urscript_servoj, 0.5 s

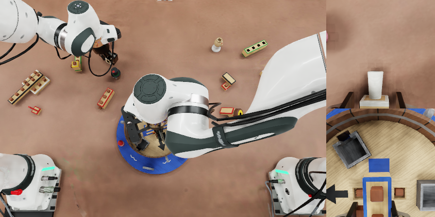R joints 31 22 44 -119 -21 133 -24, 168 29 138, 0 0 -100, 93 37 0, 43. L joints -24 31 0 -120 3 155 2, 541 285 14, 6 -2 -100, -48 -88 -1, 55. Camera 0 1 849, 32 1 -95, 1 -100 0
servoj([0.5391, 0.3769, 0.7637, -2.0768, -0.3590, 2.3169, -0.4250]) # right
rq_move(131) # right
servoj([-0.4248, 0.5443, -0.0063, -2.1006, 0.0459, 2.7010, 0.0363]) # left
rq_move(96) # left

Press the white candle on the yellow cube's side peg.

servoj([0.5452, 0.4084, 0.7623, -2.0491, -0.3655, 2.3087, -0.4207]) # right
rq_move(245) # right
servoj([-0.4225, 0.5357, -0.0100, -2.1084, 0.0455, 2.6995, 0.0366]) # left
rq_move(94) # left
